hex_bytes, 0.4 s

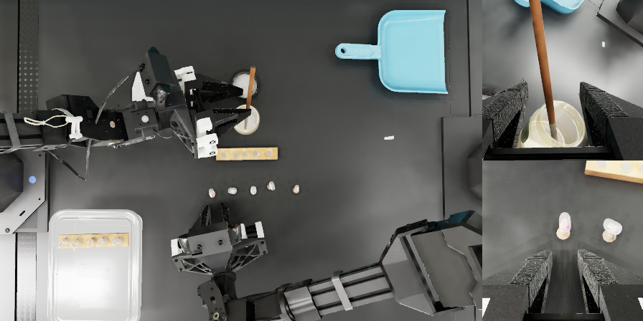R -56 760 -63, -14 68 72, 98 -1 20, 22. L -10 696 118, 95 21 24, 31 -45 -84, 38. Camera 778, -1 100 3, 100 1 0

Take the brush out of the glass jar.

7FD7F87F5800800800A298037FD8658008008005B7
